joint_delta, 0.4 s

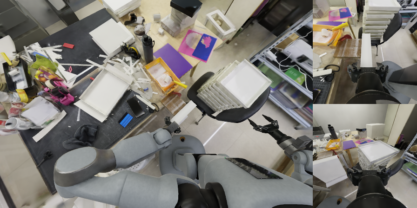R joints -120 73 70 135 20 -32 -37, 308 -341 138, 80 21 -56, 25 -97 0, 102. L joints 144 11 -53 -135 -69 19 -20, 280 175 31, 38 -38 -85, -73 -68 -2, 96. Camera 200 311 872, 25 0 -97, 1 -100 0

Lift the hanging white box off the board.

L550566478530470451471499
